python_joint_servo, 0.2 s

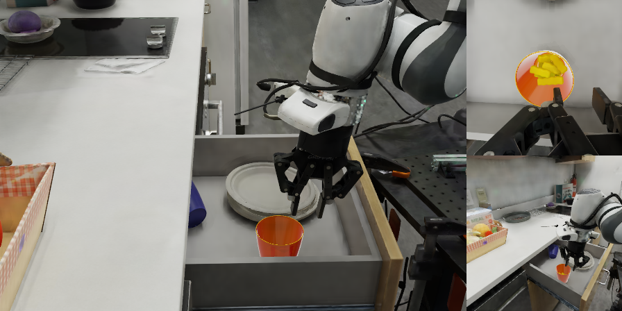R joints 8 4 -3 -156 -11 166 -57, 432 41 165, 13 -4 -99, -95 29 -13, 37. Camera 774 715 713, -26 -81 -52, -95 31 0
arm.servo_j([0.132, 0.069, -0.045, -2.714, -0.192, 2.899, -0.996])
arm.gripper.move(0.037)

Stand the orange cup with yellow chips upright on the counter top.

arm.servo_j([0.143, 0.167, -0.072, -2.704, -0.234, 2.989, -0.963])
